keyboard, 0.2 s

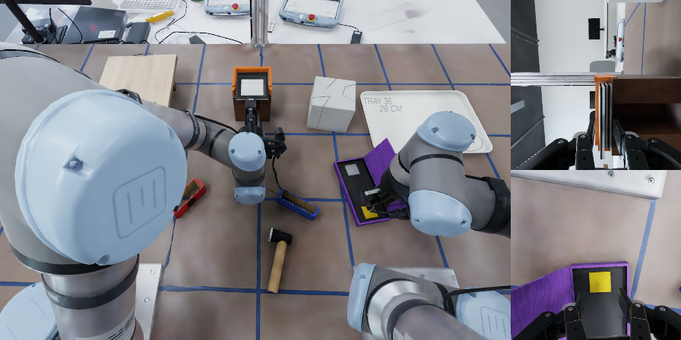R 313 656 267, 0 100 0, -98 0 -18, 44. L -19 600 573, 1 0 100, 0 100 0, 24. Camera 725, -1 87 49, 100 1 0

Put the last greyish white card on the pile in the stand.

R> x1 L> r7 w1 x1
